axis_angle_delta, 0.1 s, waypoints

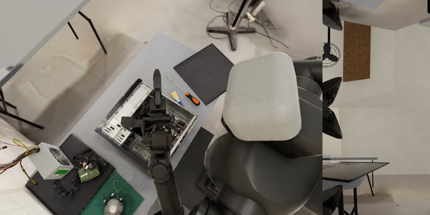R 88 -563 39, 99 -7 -9, -9 1 -100, 92. L 397 -85 394, 60 -80 0, 0 0 100, 92. Camera 179 203 985, 20 -29 -93, -82 -57 0

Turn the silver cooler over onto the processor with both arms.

right position: -1.1 0.1 0.0; rotation: 0.28 -0.63 -0.72 0.2; gripper: 9.2
left position: 0.0 0.0 0.0; rotation: 0.31 -0.71 0.63 0.5
